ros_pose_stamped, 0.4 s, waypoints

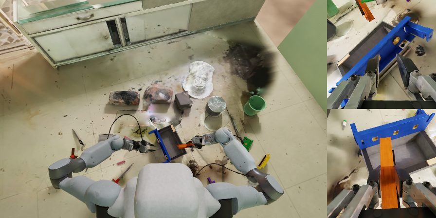R 333 -175 221, -3 66 -75, 99 11 6, 20. L 317 56 192, -1 -84 -54, -90 24 -36, 28. Camera 46 15 1509, 41 -2 -91, 0 -100 2
right_pose: {position: {x: 0.3333, y: -0.1753, z: 0.2210}, orientation: {x: -0.615, y: -0.704, z: -0.255, w: 0.246}}
right_gripper: {position: 0.0201}
left_pose: {position: {x: 0.3175, y: 0.0559, z: 0.1922}, orientation: {x: 0.466, y: -0.745, z: 0.402, w: 0.257}}
left_gripper: {position: 0.0281}

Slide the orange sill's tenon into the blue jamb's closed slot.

right_pose: {position: {x: 0.2894, y: -0.1345, z: 0.2298}, orientation: {x: -0.519, y: -0.769, z: -0.215, w: 0.305}}
right_gripper: {position: 0.0056}
left_pose: {position: {x: 0.3178, y: 0.0569, z: 0.1924}, orientation: {x: 0.466, y: -0.746, z: 0.401, w: 0.256}}
left_gripper: {position: 0.0289}
